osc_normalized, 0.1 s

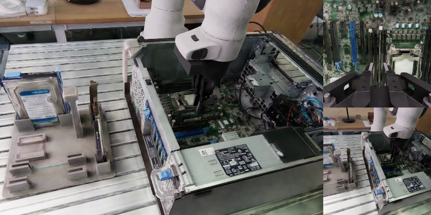R 338 209 81, 0 0 -100, -81 -59 0, 17. Camera 791 213 485, -69 -15 -71, -33 94 12

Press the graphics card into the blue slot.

[0.006, -0.002, 0.110, 0.000, 0.000, 0.000, 0.60]
